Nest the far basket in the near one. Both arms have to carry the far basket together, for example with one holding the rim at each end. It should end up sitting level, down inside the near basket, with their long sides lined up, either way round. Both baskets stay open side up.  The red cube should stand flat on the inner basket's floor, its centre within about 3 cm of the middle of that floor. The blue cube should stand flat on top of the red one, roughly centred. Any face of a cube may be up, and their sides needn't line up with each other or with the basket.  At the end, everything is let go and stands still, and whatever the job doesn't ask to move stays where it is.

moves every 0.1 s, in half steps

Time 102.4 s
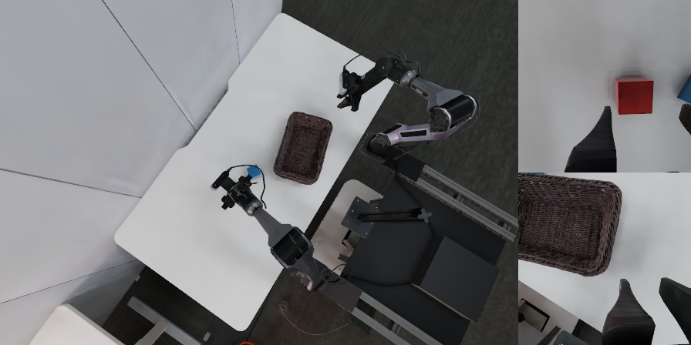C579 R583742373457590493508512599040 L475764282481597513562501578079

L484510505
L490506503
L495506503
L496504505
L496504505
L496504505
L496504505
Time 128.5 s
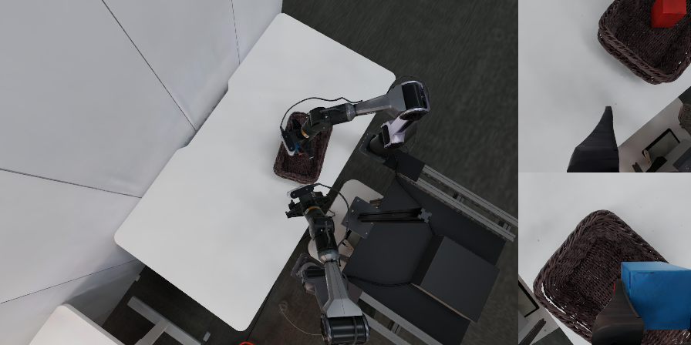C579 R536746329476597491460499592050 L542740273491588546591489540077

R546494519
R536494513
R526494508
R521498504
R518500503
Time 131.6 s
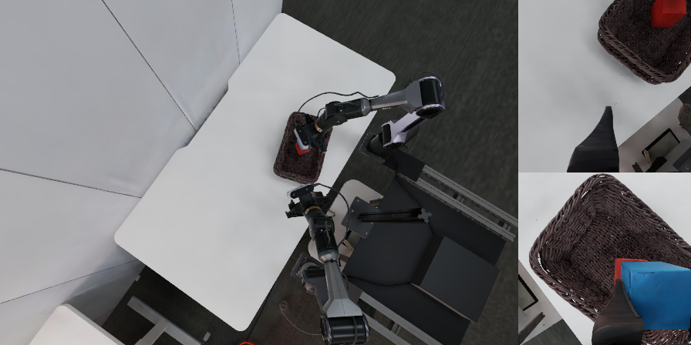C579 R548748334474596489460499592050 L542740273491588546591489540077

hold
R500512500
R500524500
R501524502
R503526501
R503528501
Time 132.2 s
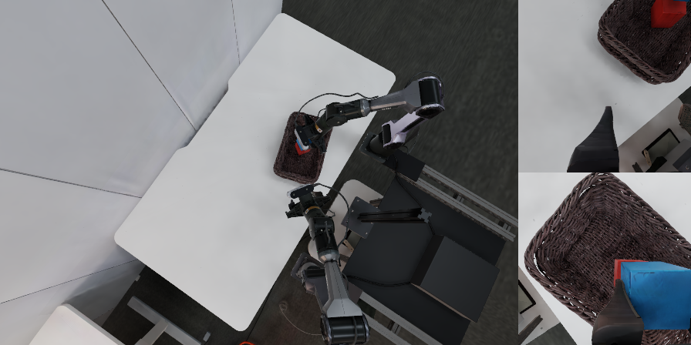C579 R547750334472596489460499592050 L542740273491588546591489540077

R502530499
R502528499
R502526499
R502526499
R502526499
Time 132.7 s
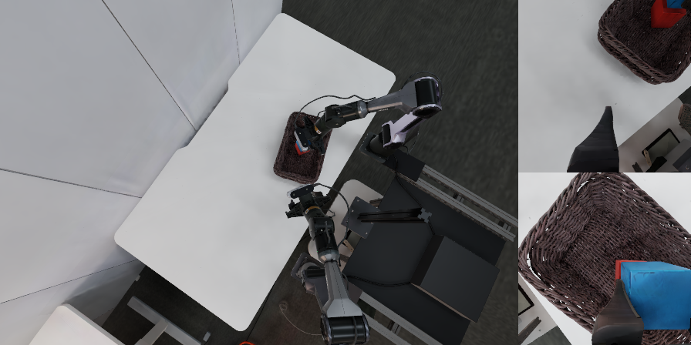C579 R548754334472596489460499592050 L542740273491588546591489540077

R503520501
R503514501
R503512501
R502512499
R502510499
R502510499
R502510499
R502510499
R502510499
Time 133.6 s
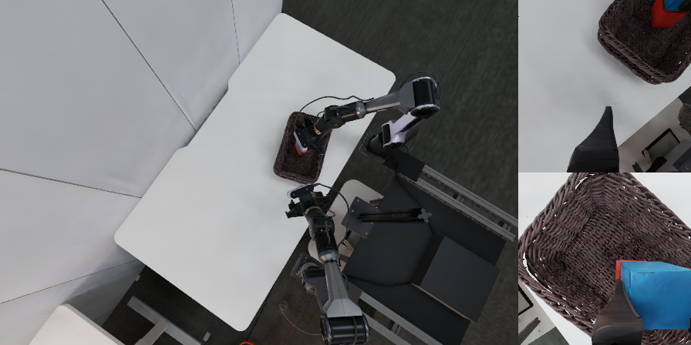C579 R548755334473596489460499592050 L542740273491588546591489540077

R502508499
hold
hold
hold
R500502500502502499528
R500502500502502499528
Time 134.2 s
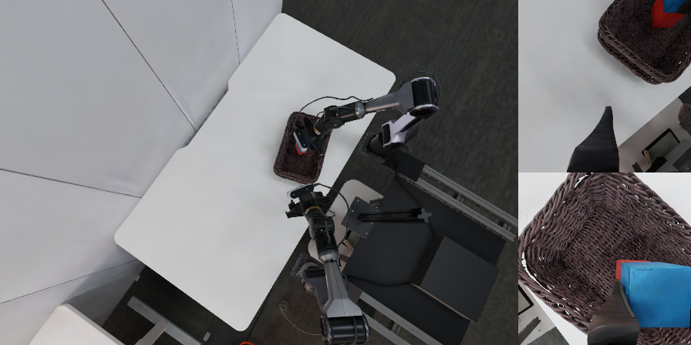C579 R548756334473596489461499592064 L542740273491588546591489540077

R501502502502500499523
hold
hold
hold
hold
R502472499
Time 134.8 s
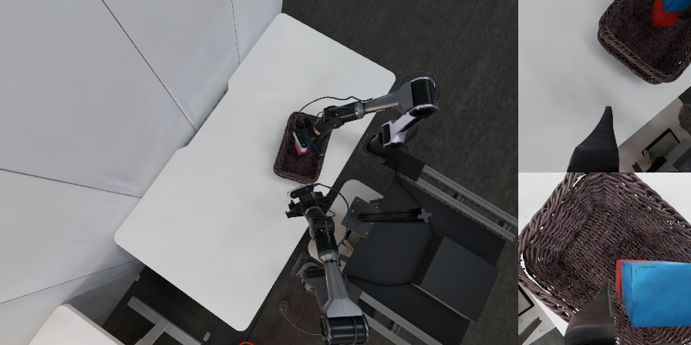C579 R548756334474596490461499592077 L542740273491588546591489540077

R502444499
R507410500
R514386501
R545398501
R575418501
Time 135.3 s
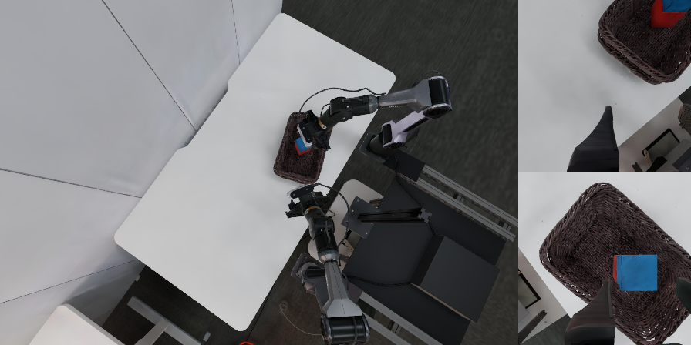C579 R549741334473596490460498592077 L542740273491588546591489540077

R580452501
R571480501
R557496501
R545500501
R533498501
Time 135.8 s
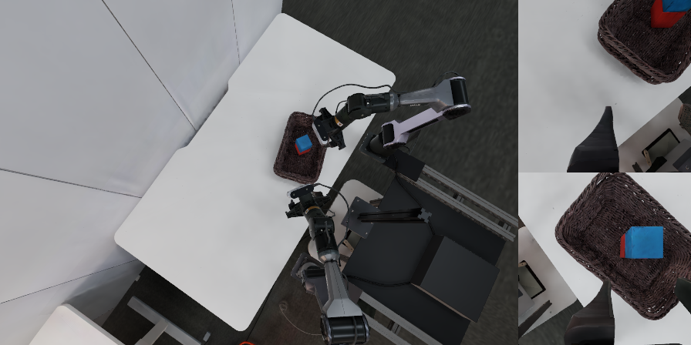C579 R561735334473596490460498592077 L542740273491588546591489540077

R529498501
R527498502
R528498504
R528498504
R527498502
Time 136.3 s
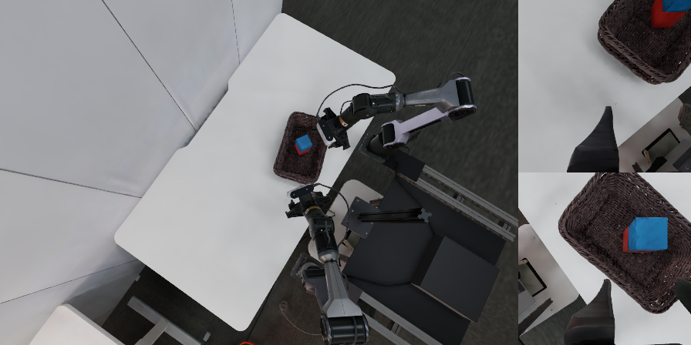C579 R564735334473596490460498592077 L542740273491588546591489540077

R527500502
R520500502
R515498502
R511498503
R511498503
R511498503
R511498503
R511498503
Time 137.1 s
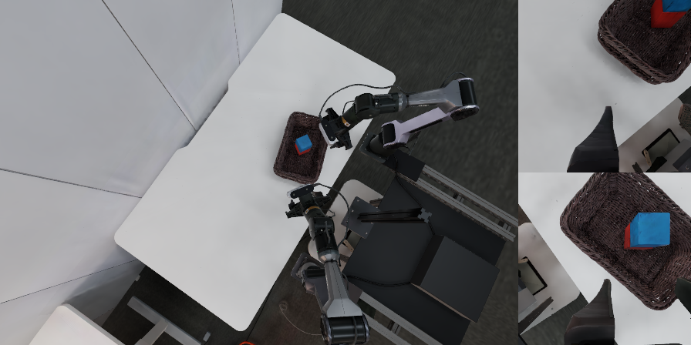C579 R567735334473596490460498592077 L542740273491588546591489540077

R509498504
R508500502
R505500501
hold
hold
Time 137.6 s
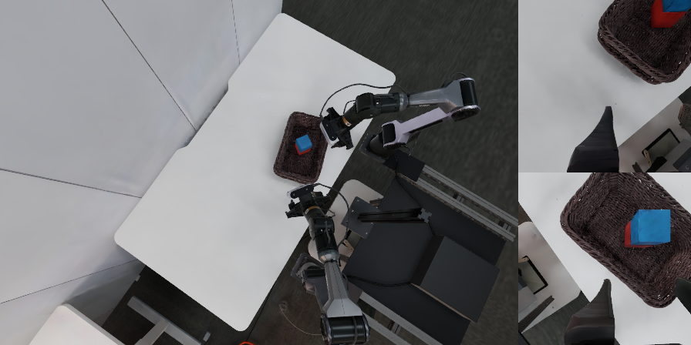C579 R567735334473596490460499592077 L542740273491588546591489540077

hold
hold
hold
hold
hold
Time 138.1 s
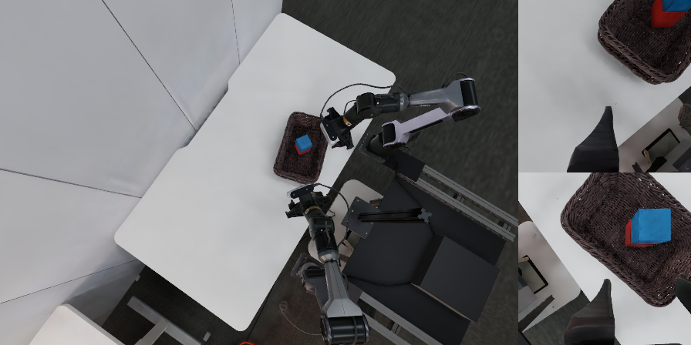C579 R568735334473596490460499592077 L542740273491588546591489540077

hold
hold
hold
hold
hold
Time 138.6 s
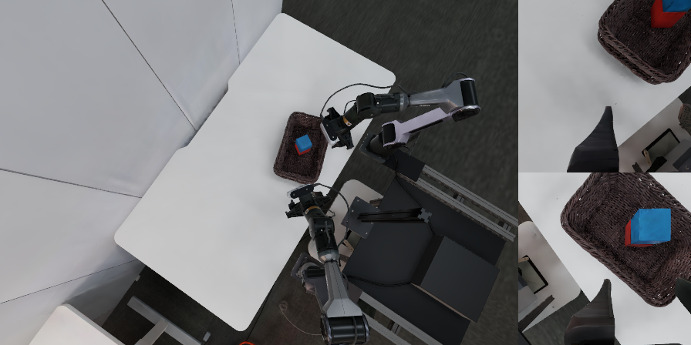C579 R568735334473596490460499592077 L542740273491588546591489540077

done
